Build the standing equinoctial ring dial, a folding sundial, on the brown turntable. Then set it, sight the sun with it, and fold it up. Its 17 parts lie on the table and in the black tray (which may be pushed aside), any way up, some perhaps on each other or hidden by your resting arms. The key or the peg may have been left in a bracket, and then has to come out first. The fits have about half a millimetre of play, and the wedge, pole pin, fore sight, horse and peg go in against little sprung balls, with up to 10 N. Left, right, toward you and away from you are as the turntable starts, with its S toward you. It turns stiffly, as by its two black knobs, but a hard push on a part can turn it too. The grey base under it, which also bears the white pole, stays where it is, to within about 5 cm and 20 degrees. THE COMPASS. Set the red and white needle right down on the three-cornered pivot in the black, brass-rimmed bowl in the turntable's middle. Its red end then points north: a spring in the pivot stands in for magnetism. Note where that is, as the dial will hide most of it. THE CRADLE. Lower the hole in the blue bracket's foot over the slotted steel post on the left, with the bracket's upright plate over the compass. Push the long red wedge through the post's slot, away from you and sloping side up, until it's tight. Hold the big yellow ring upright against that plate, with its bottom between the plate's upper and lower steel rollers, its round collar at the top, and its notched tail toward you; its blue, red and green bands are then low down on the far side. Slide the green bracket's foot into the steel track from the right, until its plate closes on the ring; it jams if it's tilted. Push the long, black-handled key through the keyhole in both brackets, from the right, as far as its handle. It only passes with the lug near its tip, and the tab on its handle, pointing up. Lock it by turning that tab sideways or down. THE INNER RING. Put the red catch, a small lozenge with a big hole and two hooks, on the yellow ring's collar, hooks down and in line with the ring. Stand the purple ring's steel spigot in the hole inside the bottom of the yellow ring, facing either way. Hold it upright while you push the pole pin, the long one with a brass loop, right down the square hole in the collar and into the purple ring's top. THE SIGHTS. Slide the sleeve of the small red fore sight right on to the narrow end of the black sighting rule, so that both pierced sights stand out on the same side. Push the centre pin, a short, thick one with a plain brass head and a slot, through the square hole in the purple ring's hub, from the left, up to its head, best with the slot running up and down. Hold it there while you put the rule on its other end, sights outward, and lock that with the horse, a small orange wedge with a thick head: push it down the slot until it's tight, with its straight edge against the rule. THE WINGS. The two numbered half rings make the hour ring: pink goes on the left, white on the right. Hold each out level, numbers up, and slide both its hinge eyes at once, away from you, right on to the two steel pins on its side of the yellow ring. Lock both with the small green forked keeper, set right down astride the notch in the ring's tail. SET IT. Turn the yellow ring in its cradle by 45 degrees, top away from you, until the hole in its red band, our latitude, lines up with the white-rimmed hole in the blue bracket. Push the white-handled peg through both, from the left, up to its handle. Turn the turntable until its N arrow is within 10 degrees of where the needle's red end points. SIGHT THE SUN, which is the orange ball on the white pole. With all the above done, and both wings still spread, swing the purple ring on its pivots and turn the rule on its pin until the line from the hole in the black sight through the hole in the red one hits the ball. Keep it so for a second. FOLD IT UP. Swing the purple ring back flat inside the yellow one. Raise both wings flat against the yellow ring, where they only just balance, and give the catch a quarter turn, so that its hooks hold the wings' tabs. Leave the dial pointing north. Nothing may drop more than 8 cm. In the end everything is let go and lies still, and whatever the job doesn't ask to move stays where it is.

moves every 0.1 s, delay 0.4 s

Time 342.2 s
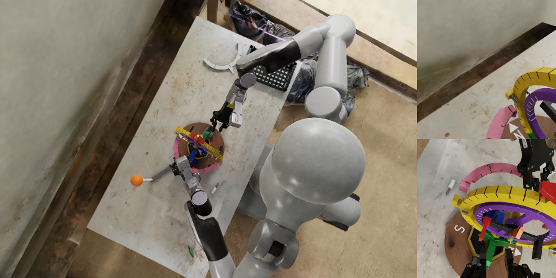C582 R511789297461566436408468523023e608733373 L469801270459560568589509546019e523766152

L502503503
L502503503
L502503503
L502503503
L502503503
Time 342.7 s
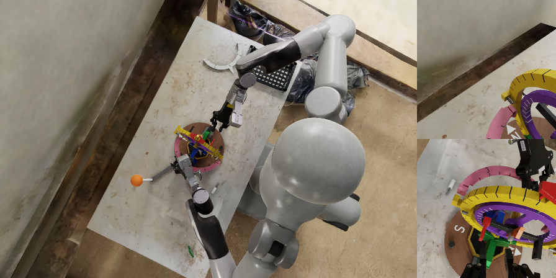C582 R511789297461566436408468523023e608733373 L470802272459560569589509545019e523767153

L502503503
L502503503500501500490
L501503502
L500503500
L500502500
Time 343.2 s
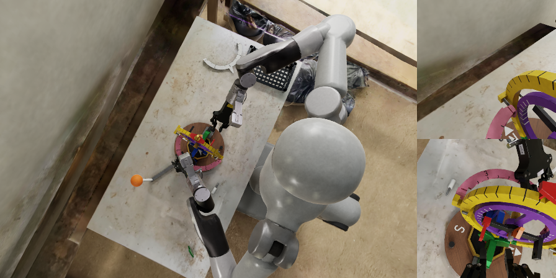C582 R511789297461566436408468523023e608733373 L471802274459560569589509545019e523768154

hold
L500502499
L500502499
L500502500
L501502500
L501502500
L501502500
L501502500
L501502500
hold
hold
hold
L500501499
L500502499
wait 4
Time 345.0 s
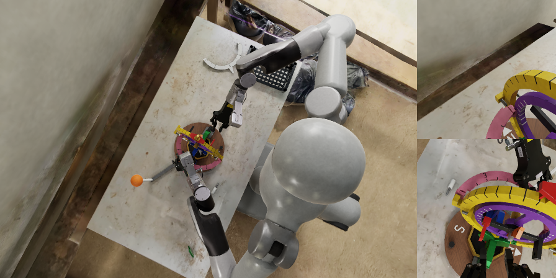C582 R511789297461566436408468523023e608733373 L472803274460560569589509545019e523769155

L499500500500499500490
L498499501
L498499501
L498499501
L498499501
L499498502
L499498502
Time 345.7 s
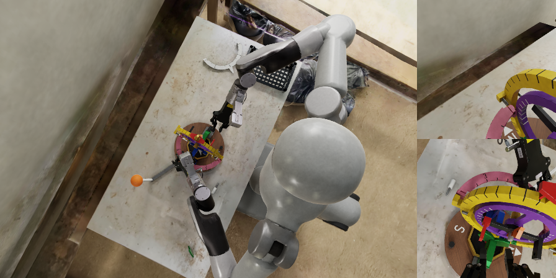C582 R511789297461566436408468523023e608733373 L471803274459560568589509545019e523769155

L498499501
L498500501
L498500502
L498499502
L498498502
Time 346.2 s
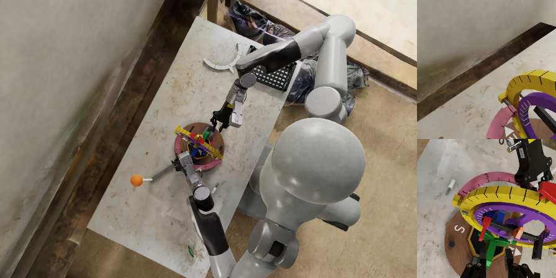C582 R511789297461566436408468523023e608733373 L470803274459560568589509545019e523769155

L498498502
L498497502
L497497502
L497497502
L496497502
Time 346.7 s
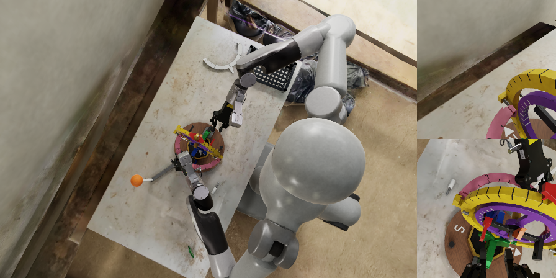C582 R511789297461566436408468523023e608733373 L470804275459561568589508545019e522769156

L496497501
L495498502502499500490
L494498503503499500490
L494498503503499501490
L495497502
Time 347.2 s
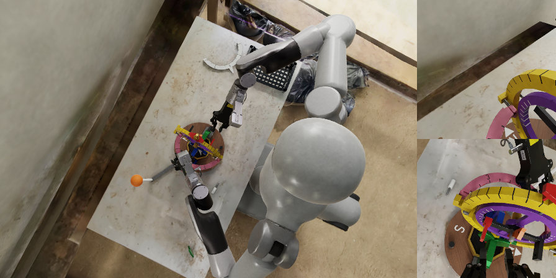C582 R511789297461566436408468523023e608733373 L470804275460561568589508545019e522770156

L495496501
L495496501
L495496501
L495496501
L495496501
